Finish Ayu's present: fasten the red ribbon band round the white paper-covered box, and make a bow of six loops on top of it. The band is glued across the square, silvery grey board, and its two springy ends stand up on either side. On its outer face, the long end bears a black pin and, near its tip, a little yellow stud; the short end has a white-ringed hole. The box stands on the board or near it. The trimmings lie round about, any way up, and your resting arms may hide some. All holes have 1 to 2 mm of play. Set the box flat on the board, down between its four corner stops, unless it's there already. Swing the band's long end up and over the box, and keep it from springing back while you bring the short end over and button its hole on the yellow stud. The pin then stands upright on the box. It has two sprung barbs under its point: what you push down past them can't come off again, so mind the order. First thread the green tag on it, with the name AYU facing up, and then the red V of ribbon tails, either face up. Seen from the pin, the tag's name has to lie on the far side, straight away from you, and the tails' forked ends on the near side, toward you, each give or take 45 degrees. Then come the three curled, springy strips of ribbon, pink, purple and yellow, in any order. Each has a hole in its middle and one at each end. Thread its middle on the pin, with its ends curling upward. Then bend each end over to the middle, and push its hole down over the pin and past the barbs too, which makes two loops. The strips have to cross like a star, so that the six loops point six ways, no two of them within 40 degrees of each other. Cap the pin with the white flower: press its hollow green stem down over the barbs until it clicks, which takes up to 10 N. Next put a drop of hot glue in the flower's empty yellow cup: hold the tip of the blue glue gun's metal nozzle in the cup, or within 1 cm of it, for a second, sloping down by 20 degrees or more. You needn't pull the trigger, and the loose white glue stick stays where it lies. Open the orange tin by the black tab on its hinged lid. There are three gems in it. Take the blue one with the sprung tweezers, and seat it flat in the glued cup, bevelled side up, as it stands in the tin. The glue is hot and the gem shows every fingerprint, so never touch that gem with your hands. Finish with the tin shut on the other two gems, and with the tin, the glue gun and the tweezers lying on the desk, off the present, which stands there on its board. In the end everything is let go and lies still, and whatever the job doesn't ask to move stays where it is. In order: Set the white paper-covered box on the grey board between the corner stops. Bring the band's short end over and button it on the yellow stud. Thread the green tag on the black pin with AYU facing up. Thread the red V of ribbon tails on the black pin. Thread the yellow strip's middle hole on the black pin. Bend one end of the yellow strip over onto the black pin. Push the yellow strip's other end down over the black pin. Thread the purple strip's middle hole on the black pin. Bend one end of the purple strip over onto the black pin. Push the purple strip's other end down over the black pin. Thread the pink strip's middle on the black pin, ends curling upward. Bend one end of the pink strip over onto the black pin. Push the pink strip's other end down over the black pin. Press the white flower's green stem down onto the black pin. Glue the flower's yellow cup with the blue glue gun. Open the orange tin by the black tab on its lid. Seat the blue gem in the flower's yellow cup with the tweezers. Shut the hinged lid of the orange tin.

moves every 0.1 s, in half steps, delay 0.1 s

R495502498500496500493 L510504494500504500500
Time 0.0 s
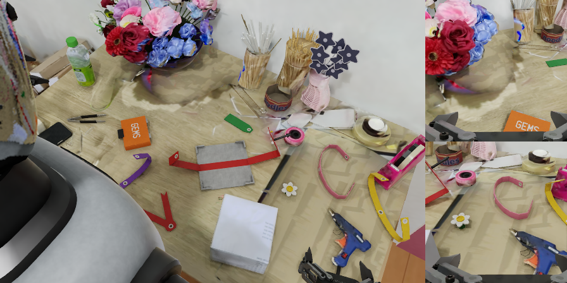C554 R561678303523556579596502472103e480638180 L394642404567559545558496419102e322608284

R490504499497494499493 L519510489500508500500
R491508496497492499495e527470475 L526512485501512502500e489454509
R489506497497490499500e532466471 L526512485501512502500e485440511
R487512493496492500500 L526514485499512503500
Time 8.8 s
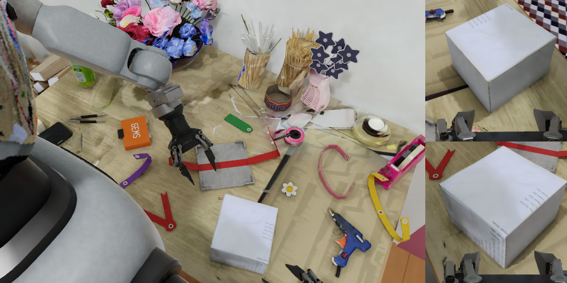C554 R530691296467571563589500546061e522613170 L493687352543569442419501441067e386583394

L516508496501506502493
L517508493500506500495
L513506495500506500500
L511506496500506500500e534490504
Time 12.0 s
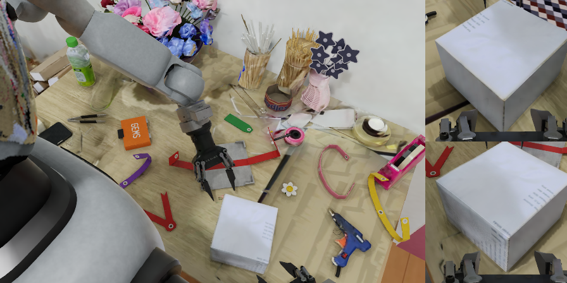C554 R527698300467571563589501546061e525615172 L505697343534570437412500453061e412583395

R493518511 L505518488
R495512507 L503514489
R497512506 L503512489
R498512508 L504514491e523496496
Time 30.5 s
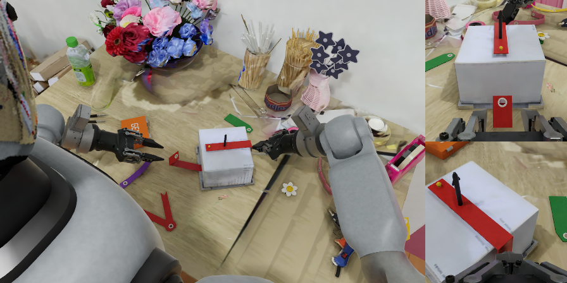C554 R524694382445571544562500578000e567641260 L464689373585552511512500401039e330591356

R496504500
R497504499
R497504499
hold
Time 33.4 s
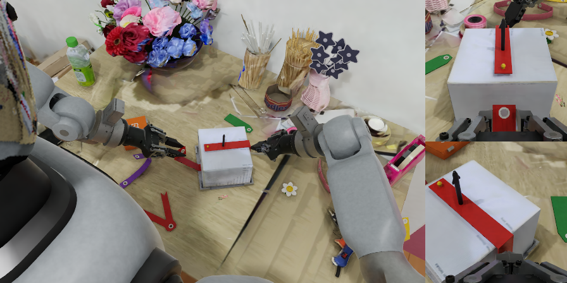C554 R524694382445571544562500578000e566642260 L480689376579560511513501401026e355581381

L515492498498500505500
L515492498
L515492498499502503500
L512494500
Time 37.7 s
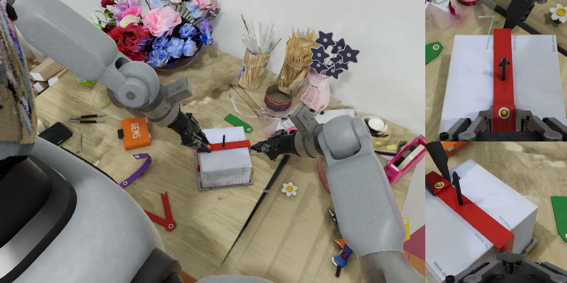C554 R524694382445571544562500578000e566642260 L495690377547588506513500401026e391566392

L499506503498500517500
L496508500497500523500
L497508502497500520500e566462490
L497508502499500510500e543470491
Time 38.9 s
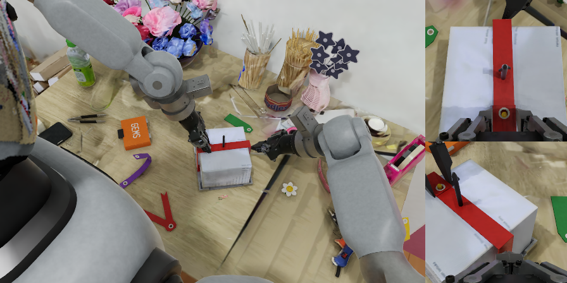C554 R524694382445571544562500578000e566642260 L496690377535594504512500401026e403559391

L494506501501498502511
L493508499501500502507
L492508498
L494506497
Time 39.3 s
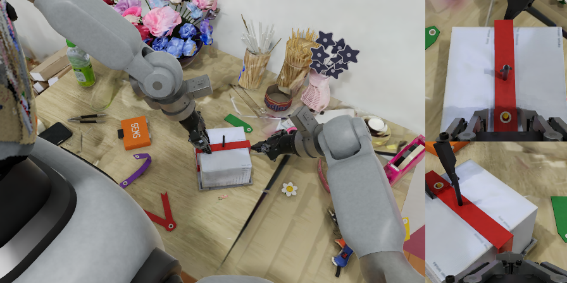C554 R524694382445571544562500578000e566642260 L496691378535594505513501401036e403559391

L495506498
L492494498
L489480497
L491470496
L499470498e506456483
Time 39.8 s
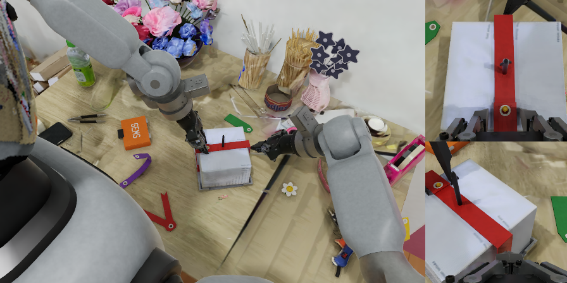C554 R524694382445571544562500578000e566641260 L493688377533594505513501401036e402556390

R504498500 L503470505e512448477
R510498501 L501470513502504499500
R515498503 L502470512
R518488499 L505478518499504498500
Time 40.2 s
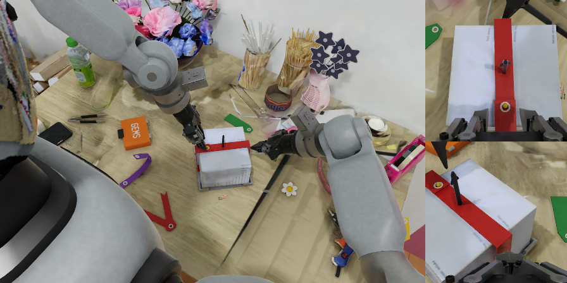C554 R525694382445571543562500578000e567641260 L492684378533594504512500401036e403550387

R520480495 L509486520499506498500e520466482
R522474494501500497500e517478493 L511490528502506499500e530462481
R521474493e517478493 L511488528504508500500
R521476493 L511490528502508499500
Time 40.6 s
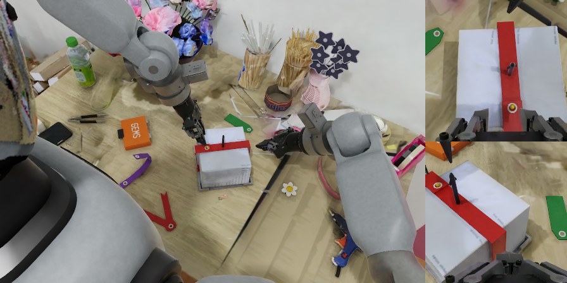C554 R528691381445571543562500578000e569639259 L492683380533594502507499400036e405545385

R518478492 L511490524502508499500
R519474494 L510490526502506499500e525474483
R516478496 L510490517e530470481
R519484494499504498514 L512490525503506498500
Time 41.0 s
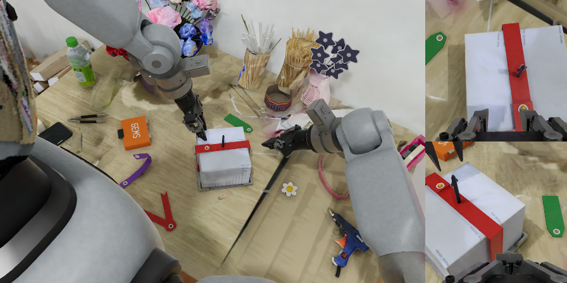C554 R532686379445572543562500578000e571636257 L493682385532595500502499400036e408543383

R524488489496506498506 L513492523502508499500
R528488489496506498500 L515494526502508499500
R528488489 L515494526502508499500e526488490
R527488487499504498500 L512494525500508500500e528486489
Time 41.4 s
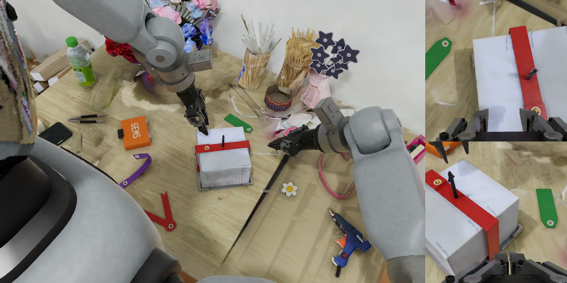C554 R536685377447573543564501576003e572633255 L494682388532595498496499400036e411542382

R528488489498506497500e513478483 L514492529502508499500
R526488490496506498500e513476486 L516492528503506498500
R527496487496506498506 L517494522502506499500
R528502484496506498506 L518496520502508499500
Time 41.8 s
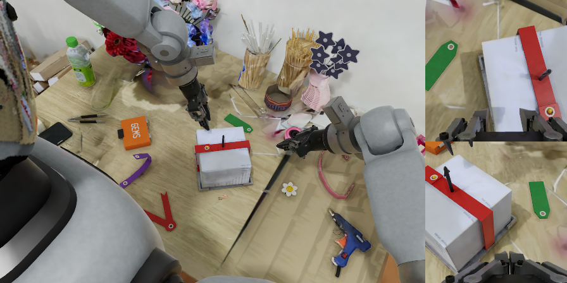C554 R541683375450575544567502574003e574631253 L495682392531595497491500400036e415541381

R528502484496508498505 L517496522502508499500e523500496
R526500485496508498500 L518498520502508499500e523500496
R527500487495506496500 L520496523502508499500
R529502486495506496500 L519496521502506499500
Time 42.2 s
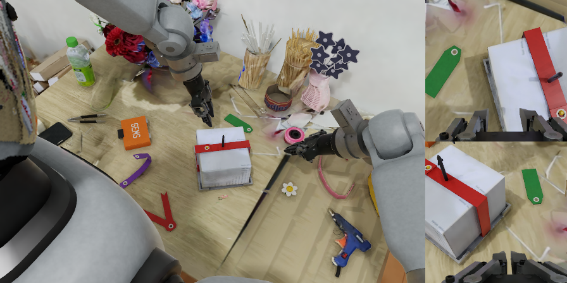C554 R547683371454577543571503570006e575629249 L498682396530595495485500401036e419542381

R529502486496508498500 L520496523502506499500
R526502485496508498500 L517496518502508499500
R524500486496506498505e510478485 L518498520502506499500
R527500487496506498505e511476487 L520498519502506499500
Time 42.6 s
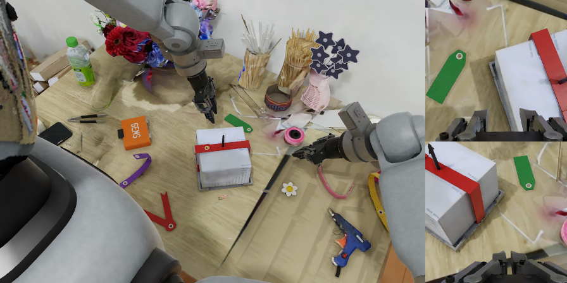C554 R551684369457579543574504567008e576627247 L500683399529596495480500402036e422543381

R531504485495508496500 L522498519502508499500
R531504485495508496500 L522496519502508499500e505516509
R528502484495506496500 L521498520503508498500e501518511
R526502485496508498500 L524496518502508499500
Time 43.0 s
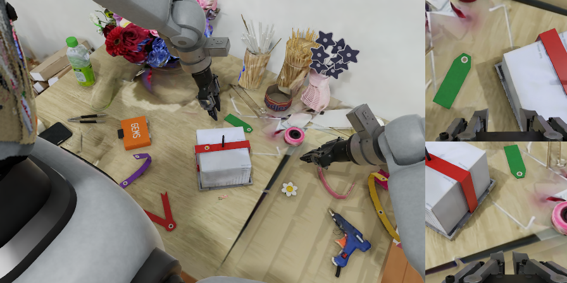C554 R557684366461581543578504563011e577624245 L502684403527596494475501403036e424546382

R526502485496508498500 L523496517502508499500
R525502488496506498500e507480489 L524494518503506498500
R527500487496506498505e508478491 L522498515502506499500
R531502485495508496505 L521500513502508499500e503522510
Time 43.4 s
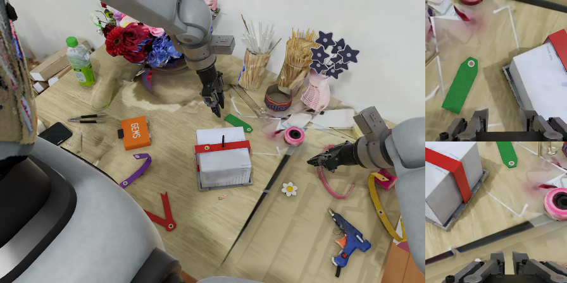C554 R561684363463583542580505559011e578622243 L504684405526596494471502404036e426548383

R532504484495508496500 L522502515502508499500e498524513
R529502486495506496500 L522500515499506498500
R531504485495508496500 L524498514501506497500
R531504485496508498500 L525498516503508498500
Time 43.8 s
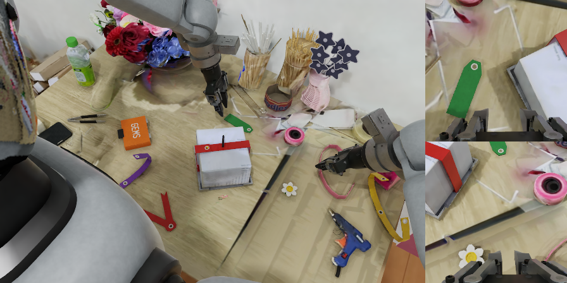C554 R567685360468585541584505555015e579619240 L507686409525597493466502406036e428553384

R530504483496508498500 L522500515502508499500
R529502486496508498500e507478492 L520500514502508499500e503524510
R527502487496508498505e508476493 L518502515502506499505e500526512
R532502484495506496505 L523504508500506500505
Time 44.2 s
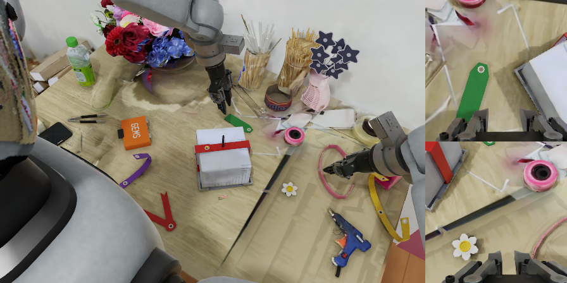C554 R572685358471587541586505550016e579616239 L509687411524597492461502408037e431556385

R532504484494508497500 L521504509500508500500
R532504484494508497500 L522502511502508499500
R534504483495508496500 L519504512503506501500
R532502484495508496500 L519506510501506502500e507528508
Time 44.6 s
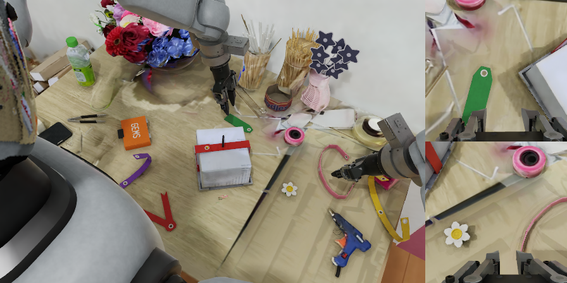C554 R576686355474588539588506547019e580611238 L512689412522597492457502410040e433560386

R531504482495508496500 L518506511501506502500e501532511
R531502485495506496500 L520502511502504499500
R530504483495506496505 L521502509502506499500
R531502485495508496505 L519506505500508500500
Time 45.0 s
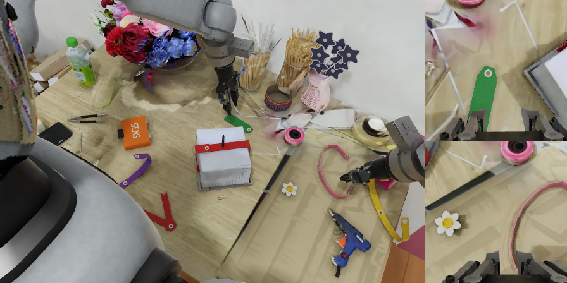C554 R582687352478590537591505542020e582605237 L514692414519598492452502412040e436565386

R533502481494508497500 L518508508501508502500
R536502482495508496500 L516508512503508501500e506530506
R535502485495508496500 L517508509503506501500e500532509
R531504482494508497500 L519508505500504500500
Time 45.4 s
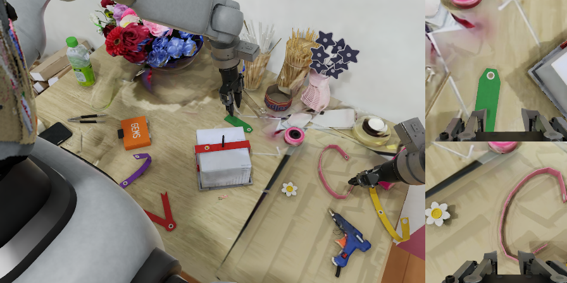C554 R587687349481591536593505538023e583600237 L515695415516598492448502415040e439569386

R532502484495508496500 L522508506500506500500
R531502485495508496500 L520506507502506499500
R530502483496508498505 L517506509502506499508
R532502484495508496505 L514508508501508502508e508530502
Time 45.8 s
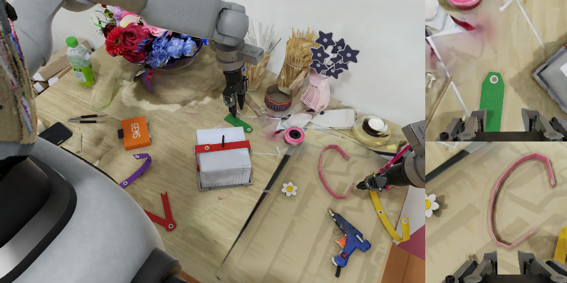C554 R592687346485593533595504532024e583594237 L518698416515598491444501417042e442575386

R531504482495508496500 L515510510501508502506e508536502
R532502484495506496500 L522508506500506500500
R531502485496508498500 L521506509502506499500
R531502485496508498500 L520508507502506499500
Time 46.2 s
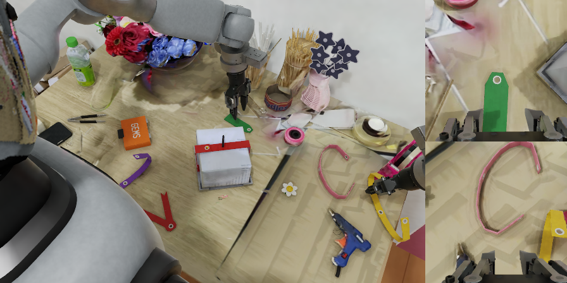C554 R598688343488594532596503527027e583590237 L520701417512599491440500420048e445580385

R531502485495506496500 L513510511501506502500
R527502487495506496500e501474511 L514508508501506502500
R525502488495506496505e501474511 L512500509e501520502
R525500488496506498505 L507496508e490514506
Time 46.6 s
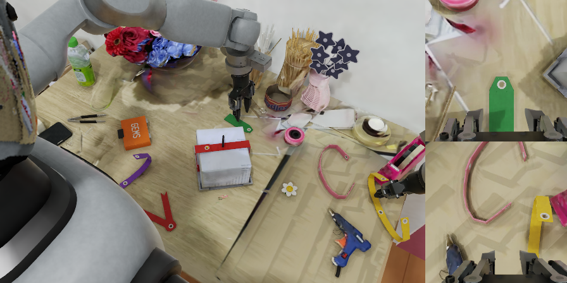C554 R603689340491595529597502523028e583586238 L521703418510599492436500423048e448584384

R522500490496506498500 L509494500
R520502491496504498500 L506494499
R518502492496504498500 L504494500
R517500493 L505494502
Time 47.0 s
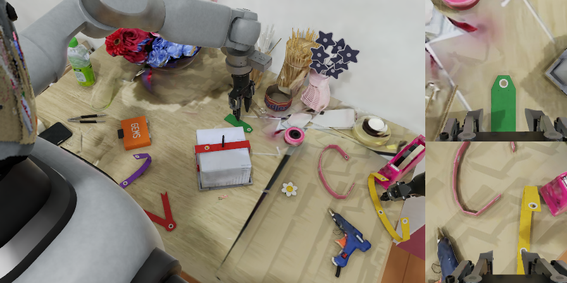C554 R606689339493596527598502520031e583584239 L522703418510599491437500422048e447585385

R517500493499504498500 L505494502
R515500494 L504496502
R512502493499502498500e499476510 L503496501
R512502493496504498500e499470514 Le491508505
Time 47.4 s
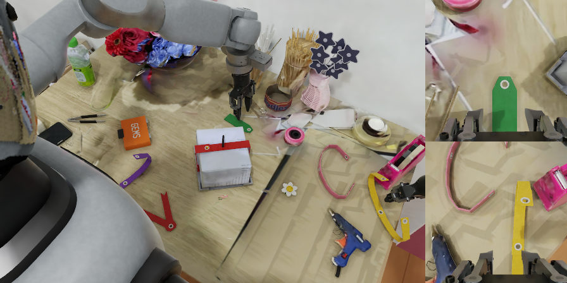C554 R608689337493596527598502517031e583582240 L522703418511599491437500422048e447586385

R515500494 Le490510506
R513498495 L500504496
R512500493 L497504499
R511500496499502498500e497478511
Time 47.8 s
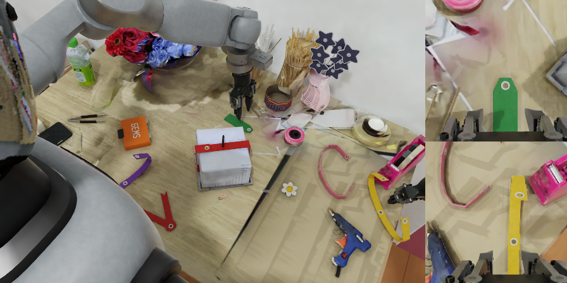C554 R610689337495597525599501516031e583579242 L523702418511599491437500422048e446586385

R510500494e497472515
R513500495498502497500
R513500495
R511500496497504499500
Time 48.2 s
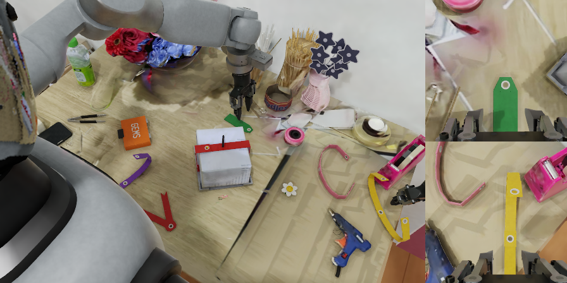C554 R612689336496597525599500515031e583575244 L522703418511599491437500423048e446587385

R512500493e496476518
R507500496e496470521
R510500494
R506500499
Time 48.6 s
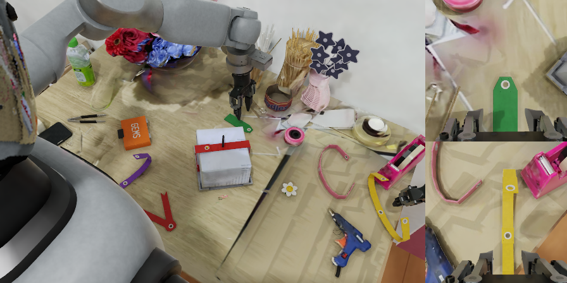C554 R613689335496597524599501513031e583572246 L522703418511599491437500422048e446587385

R503500501
R504498502
hold
hold
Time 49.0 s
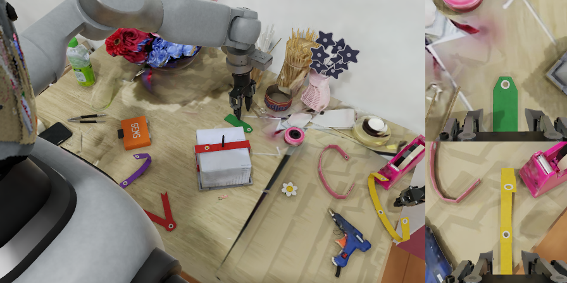C554 R613689335496597524599500513031e582572246 L522703418511599491437500422048e446587385

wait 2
L502510496501500502500
L504518495505500504500
L505522493505500504500
L504518495505502504500
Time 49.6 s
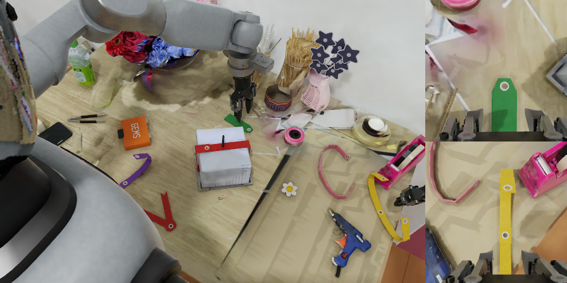C554 R613689335497597524599500513031e582572246 L523705417509599493437500422048e447588385

L501516502
L504514500502500503500
L501514502
L503512501504500502500
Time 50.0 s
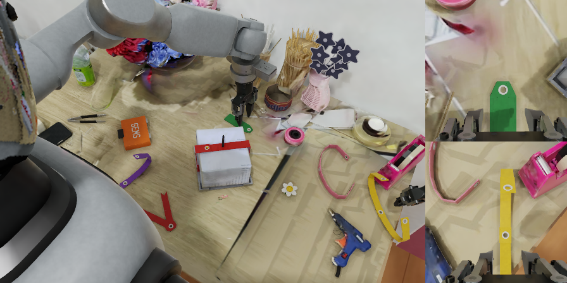C554 R613689335497597524599500513031e582572246 L524709416507600494436499423048e450590383

L501508502
L503508498e498514501
L500510500e497516502
L503510498
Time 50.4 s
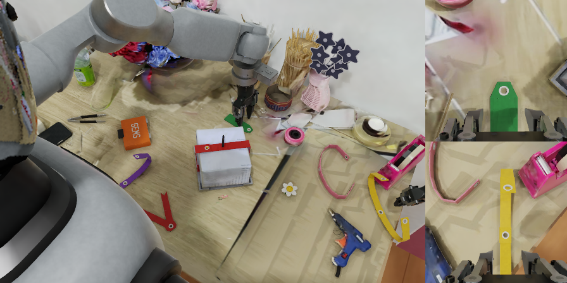C554 R613689335497597524599500513031e582572246 L523710416506600496436500423048e450592383

L504506502
L504506500
L502508499
L503508501
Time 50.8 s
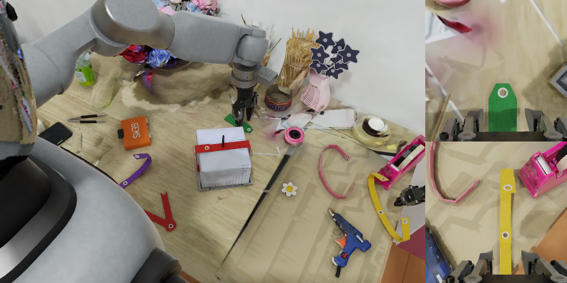C554 R613689335497597524599500513031e582572246 L523712416506600495437500423048e450594382

L504508502
L505508502
L503506501
L501506502
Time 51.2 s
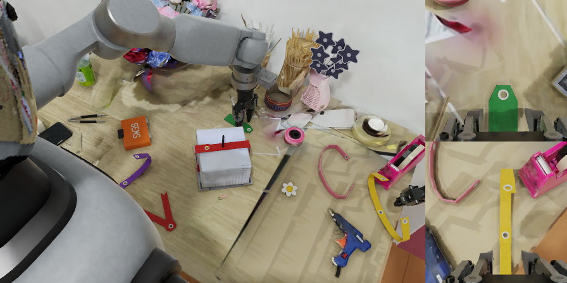C554 R613689335497597524599500513031e582572246 L524714416506600495437500423048e451595382

L501508502
L501506502
hold
L500504500501500502483
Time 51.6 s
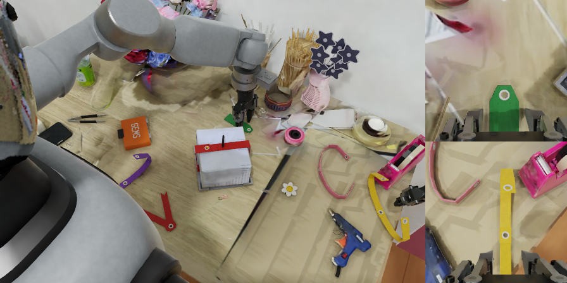C554 R613689335497597524599500513031e582572246 L524714416506600495437500423048e451596382

L500504500501500502483
L498504497500500500487
L495504496
L497504495
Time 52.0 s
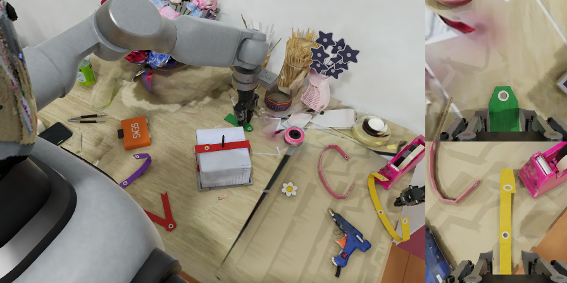C554 R613689335497597524599500513031e582572246 L524714417506600496437501423034e451596382

L497504495
L497504495
L495504496499500503507
L495504496
L498504497
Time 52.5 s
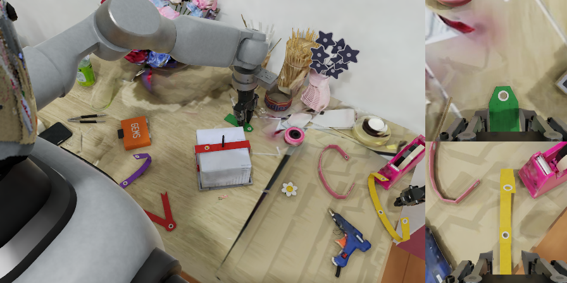C554 R613689335497597524599500513032e582572246 L524714417506600496437501423034e451596382

L498504497
L498504497
L498504497
L498504497
L498504497
L498484497495500496500
L498464497492500491500
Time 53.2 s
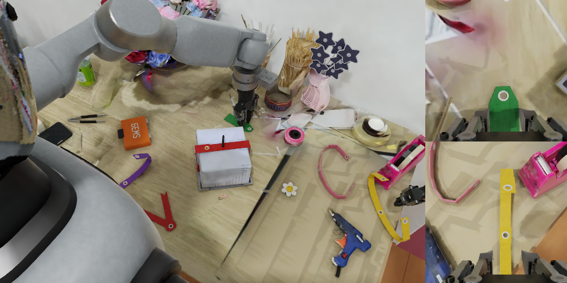C554 R613689335497597524599500513032e582572246 L524714416506600495437500423034e450595382

L502440499486494480500
L509428495482488473500
L503428494481484470500
L507428487481484470500
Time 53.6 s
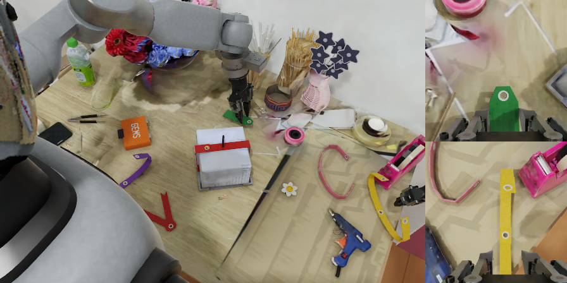C554 R613689335497597524599500513032e582572246 L523704416521597486442501418034e438589389

L506428485481486470500
L507426484481486470500
L505432484484484468500
L505436481486482467500
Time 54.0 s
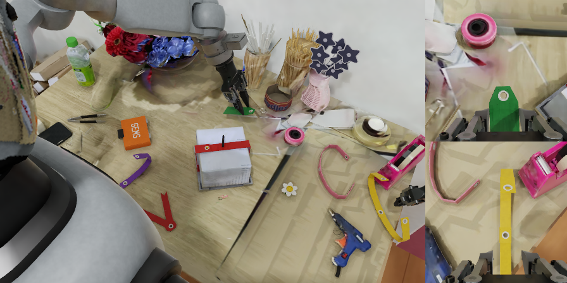C554 R613689335497597524599500513032e582572246 L523691414544587477453501412034e419586395

L502444471487482468500
L504446470489482469500e413494501
L503450464489482469500e417494496
L500450468491482468500
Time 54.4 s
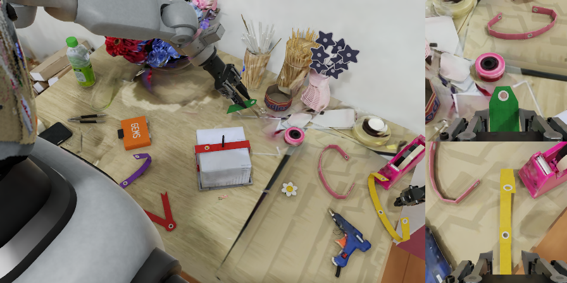C554 R613689335497597524599500513032e582572246 L524679410568570480469502405034e397587395

L499452466489482469500
L500454463488480467500
L503466464492482470500
L499480466495486475500e467498491
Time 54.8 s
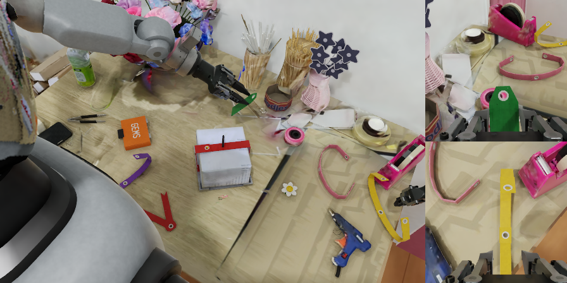C554 R613689335497597524599500513032e582572246 L523671405585552488485501401034e383589393

L502484471497490479500e486486496
L498492480499490482500
L499496482499488482500
L497500479499490482500
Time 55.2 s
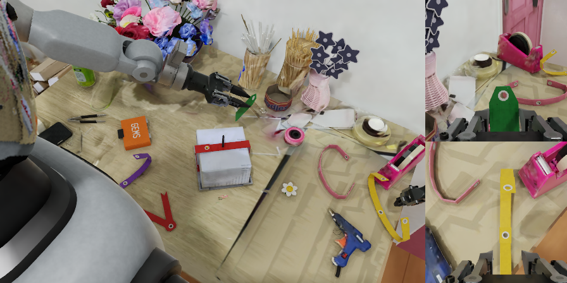C554 R613689335497597524599500513032e582572246 L523669401592538495494502400034e378590392

L499498482499492487500e508490502
L500500488500492488500e517480506
L502496487500494488500
L498502488499494489500
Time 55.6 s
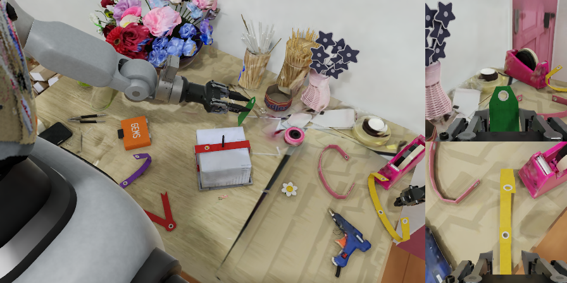C554 R613689335497597524599500513032e582572246 L523669397596529500500502400034e379590392

L500500491501494490500
L500500491501494490500e522490506
L500498491500494491500e526484509
L501500493
